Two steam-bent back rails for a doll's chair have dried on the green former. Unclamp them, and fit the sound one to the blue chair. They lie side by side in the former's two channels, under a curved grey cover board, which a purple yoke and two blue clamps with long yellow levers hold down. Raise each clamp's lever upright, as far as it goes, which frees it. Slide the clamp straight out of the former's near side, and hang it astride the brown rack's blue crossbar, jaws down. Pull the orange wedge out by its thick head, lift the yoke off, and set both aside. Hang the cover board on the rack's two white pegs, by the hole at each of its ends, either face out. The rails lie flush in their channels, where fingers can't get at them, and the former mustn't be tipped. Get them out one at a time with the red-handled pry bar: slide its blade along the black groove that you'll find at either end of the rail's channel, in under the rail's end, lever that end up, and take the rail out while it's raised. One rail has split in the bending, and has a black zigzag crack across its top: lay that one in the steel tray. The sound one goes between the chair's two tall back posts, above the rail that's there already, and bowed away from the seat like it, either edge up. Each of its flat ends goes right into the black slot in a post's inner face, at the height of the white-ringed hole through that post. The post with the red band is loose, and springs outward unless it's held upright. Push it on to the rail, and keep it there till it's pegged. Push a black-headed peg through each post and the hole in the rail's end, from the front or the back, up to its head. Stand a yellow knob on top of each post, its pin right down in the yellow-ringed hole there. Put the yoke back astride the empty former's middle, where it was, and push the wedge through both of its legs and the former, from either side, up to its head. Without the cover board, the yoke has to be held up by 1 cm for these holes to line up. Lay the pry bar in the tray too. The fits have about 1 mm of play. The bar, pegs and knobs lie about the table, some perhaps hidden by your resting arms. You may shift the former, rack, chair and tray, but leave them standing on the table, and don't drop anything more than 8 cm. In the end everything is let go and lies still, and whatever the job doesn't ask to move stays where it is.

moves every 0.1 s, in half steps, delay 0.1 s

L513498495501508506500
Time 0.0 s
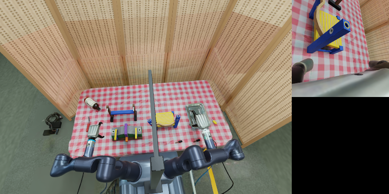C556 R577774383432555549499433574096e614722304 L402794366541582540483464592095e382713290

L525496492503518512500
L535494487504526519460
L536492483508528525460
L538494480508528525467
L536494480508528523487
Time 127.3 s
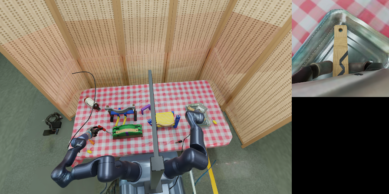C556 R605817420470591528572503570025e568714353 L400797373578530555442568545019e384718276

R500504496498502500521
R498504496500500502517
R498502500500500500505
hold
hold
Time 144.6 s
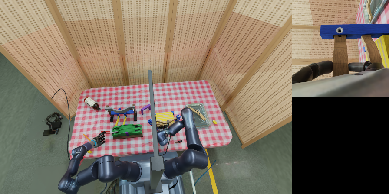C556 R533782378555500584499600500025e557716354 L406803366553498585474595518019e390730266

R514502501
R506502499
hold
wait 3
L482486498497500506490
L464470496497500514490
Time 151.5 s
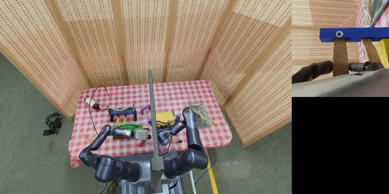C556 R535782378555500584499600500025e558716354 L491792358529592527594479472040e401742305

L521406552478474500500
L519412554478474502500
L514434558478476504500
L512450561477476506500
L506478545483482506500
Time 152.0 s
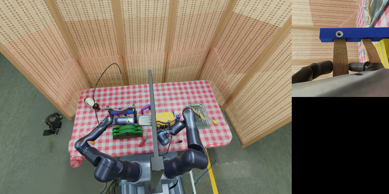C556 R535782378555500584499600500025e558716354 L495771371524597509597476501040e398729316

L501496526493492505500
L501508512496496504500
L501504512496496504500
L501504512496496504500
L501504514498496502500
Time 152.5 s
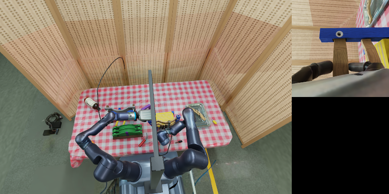C556 R535782378555500584499600500025e558716354 L496770377520598504597479510040e399723322

L501506512498496502500
L502504504
hold
hold
hold
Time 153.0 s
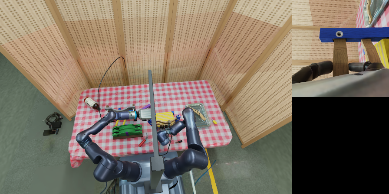C556 R535782378555500584499600500025e558716354 L496771379519598503597480513040e400722324

hold
hold
hold
R502498500
R504498502
R504498502
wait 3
L502514500
L504530500
L506536499
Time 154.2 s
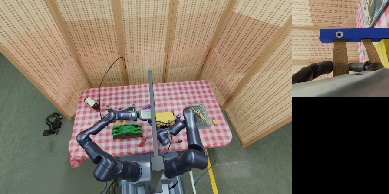C556 R535782378555501584499600500025e559715354 L496772379519598503597481512040e400723324

L504532498
L502518500498500500460
L500508500498498500460
L500502500500500500478
L500502500500500500478
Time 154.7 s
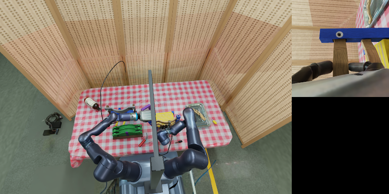C556 R536782378555501584499600500025e559715354 L497777379519598503597481512026e402726324

L500502500500500500478
L510498501499500508490
L522496502497500514490
L526496503498502518490
L524496504500502518490
L520498502500502516490
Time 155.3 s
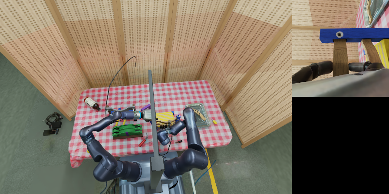C556 R536782378555501584499600500025e559715354 L501776379511599500598489514027e405718330

L518500502501502514490
L516502504501502512490
L516502504501502512490
L516502502501500514490
L516502502501500514490
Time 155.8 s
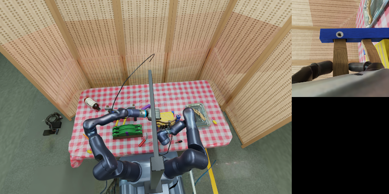C556 R536782378555501584499600500025e559715354 L507774380500600499599500514027e412707337

L514502501501502512490
L510504501501502512490
L508504501501502510490
L508504501501502510490
L508504501499502510490
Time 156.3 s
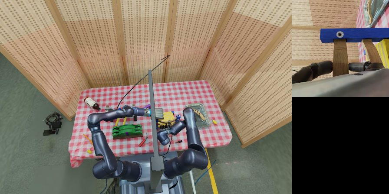C556 R536782378555500584499600500025e559715354 L510774381492600499599508514026e420698342

L508504501499502510490
L504504500499502506490
L500504498
L500504498
L500504498
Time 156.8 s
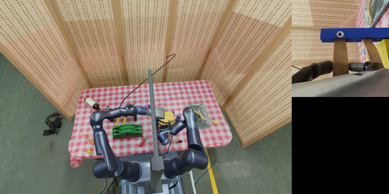C556 R536782378555500583499600500025e559715354 L512774381488599498598513513027e424695343

L500504496
L500504496
L500504496
L500504496
L500504496
L500504496
L500504496
L500504496
L500504496
R498500498500498500514 L500504496
R498500500500498500513 L500504496
R498500500500500500512 L500504496
L500504496
R504498502 L500504496
R506498503 L500504496
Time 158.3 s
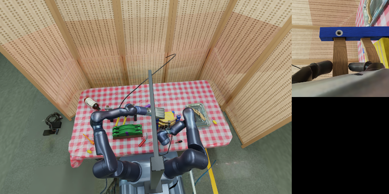C556 R535783378554501584499600500028e559715354 L512774381488599498598513513027e424695343

R510498481492508499500 L500504496
R514496457484514500500 L500504496
R529492455488524501500 L500504496
R544486464496532498500 L500504496
R553486477502536496500 L500504496
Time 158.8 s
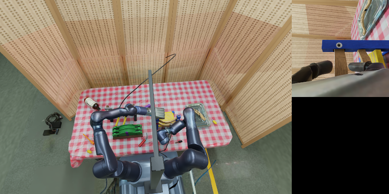C556 R540781371566507575498600493028e558715354 L512774381488599498598513513027e424695343

R556486485508536499500 L500504496
R557488490510536499500 L500504496
R557490490510536497500 L500504496
R558492488512536499500 L500504496
R558494488514536499500e510490501 L500504496
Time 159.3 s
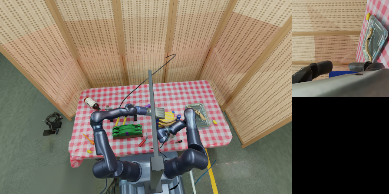C556 R554778367587501550497600502028e560717354 L512774381488599498598513513027e424695343

R555498489516536500500e508486503 L500504496
R553498491516534500500 L500504496
R551502489518532500500 L500504496
R553502489520534500500 L500504496
R551506489520532502500e518496498 L500504496
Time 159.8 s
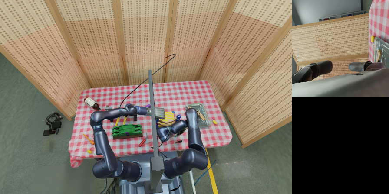C556 R568778364598497520499598518028e563717353 L512774381488599498598513513027e424695343

R549510489520532504500e518490498 L500504496
R547512491522530504500 L500504496
R545514490524530504500 L500504496
R543516490523528506500 L500504496
R539520490523528508500 L500504496
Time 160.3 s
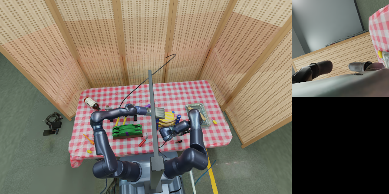C556 R580781361600501491503593537028e568718352 L512774381488599498598513513026e424695343

R537522490525528509500e521502494 L500504496
R535524489527526509500e519502494 L500504496
R529526493527522511500 L500504496
R525528492527522513500 L500504496
R521530492527520515500 L500504496
